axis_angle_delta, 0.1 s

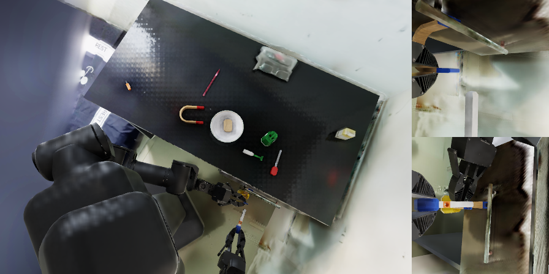R 243 -210 -100, 62 48 -62, 61 -79 0, 17. L 331 -131 -185, 55 -70 -46, -79 -62 -2, 6. Camera 228 19 808, 11 19 -98, 87 -49 0

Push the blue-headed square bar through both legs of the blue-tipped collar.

right position: 0.4 0.2 -0.3; rotation: -0.67 0.55 -0.49 0.1; gripper: 0.0
left position: 0.1 0.0 1.2; rotation: -0.60 0.22 0.77 0.2; gripper: 0.0
